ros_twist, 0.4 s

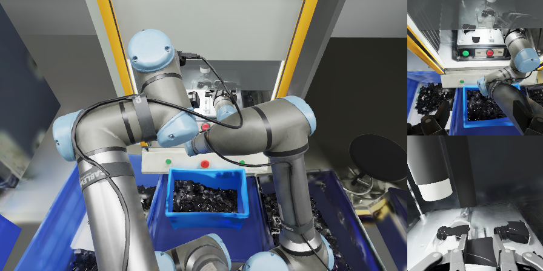R 797 -51 83, 95 5 -30, 1 -99 -13, 40. L 381 104 345, 48 -3 -88, -3 -100 2, 87. Camera -139 20 844, 64 0 -77, 0 -100 1

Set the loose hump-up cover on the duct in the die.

right_twist: {linear: {x: 0.032, y: 0.020, z: 0.000}, angular: {x: 0.00, y: 0.00, z: 0.01}}
right_gripper: {position: 0.000}
left_twist: {linear: {x: 0.000, y: 0.000, z: 0.000}, angular: {x: 0.00, y: 0.00, z: 0.00}}
left_gripper: {position: 0.087}
